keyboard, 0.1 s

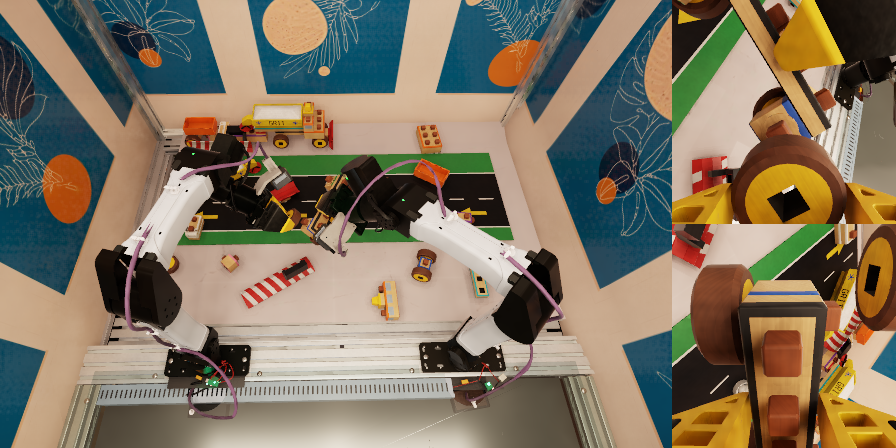R -20 717 443, -62 71 34, -66 -70 27, 31. L -112 704 419, 79 60 -12, 33 -57 -75, 51. Camera 943, 0 87 50, 100 0 0

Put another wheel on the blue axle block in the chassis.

R> x31 L> d1 f1 w1 x40
